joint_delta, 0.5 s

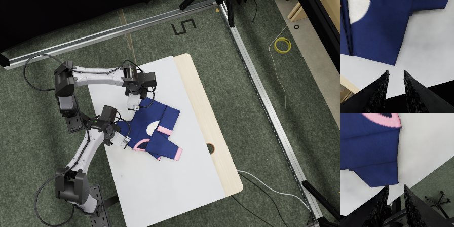R joints 59 109 79 -60 0 107, 180 45 60, 0 -1 -100, -76 -65 1, 33. L joints -9 111 87 -65 1 108, 362 193 85, 2 -2 -100, -89 46 -2, 32. Camera 383 -209 1218, 8 23 -97, 94 -33 0

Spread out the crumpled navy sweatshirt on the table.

R500498502498501500499 L490526491520491537499
